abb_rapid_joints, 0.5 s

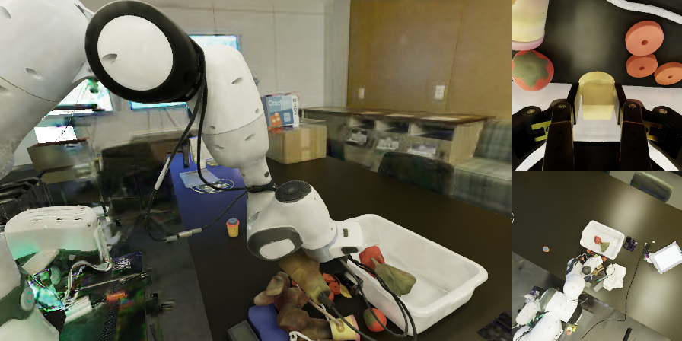R joints -12 53 11 -113 17 193 -30, 677 -45 63, 47 3 -88, -9 100 -2, 36. Camera 290 -446 557, 35 88 -31, 92 -38 -6
MoveAbsJ [-11.9,52.9,10.6,-112.5,16.6,193.5,-29.6], vmax, fine, tool0;
g_MoveTo 35.7;

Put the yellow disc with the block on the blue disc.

MoveAbsJ [-6.7,39.1,11.4,-127.6,20.6,193.9,-26.9], vmax, fine, tool0;
g_MoveTo 0.1;
